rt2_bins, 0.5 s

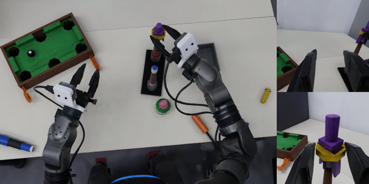R 437 -95 189, 78 63 -2, 63 -78 3, 37. L 353 97 181, 90 -44 3, -43 -87 23, 38. Camera 75 -3 946, 26 -3 -96, -10 -100 0

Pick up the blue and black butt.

0 128 128 118 128 128 128 255 102 173 114 124 152 173 122
